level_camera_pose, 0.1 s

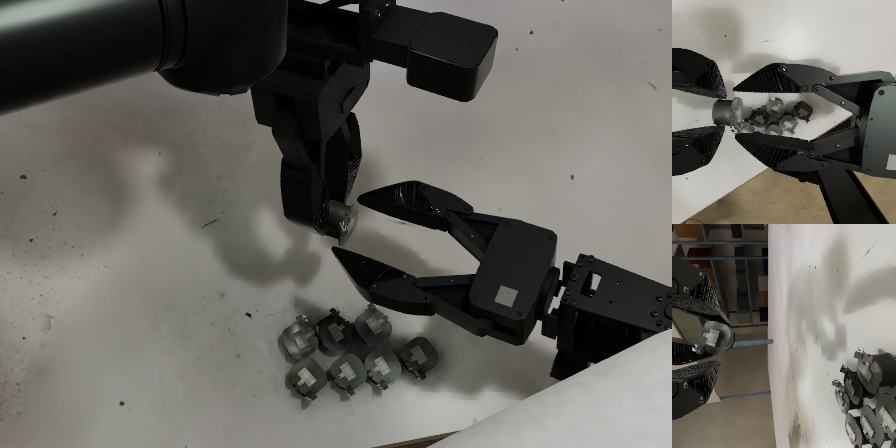R 16 665 217, -88 25 40, -43 -8 -90, 47. L -7 665 230, 7 91 -41, -46 -34 -82, 27. Camera 827, 0 95 31, 100 0 0
R504666304412525540457492410047 L498666308507591459454466418027

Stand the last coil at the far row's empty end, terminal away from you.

R504667304412525540457492410024 L498666308507591459454466418016
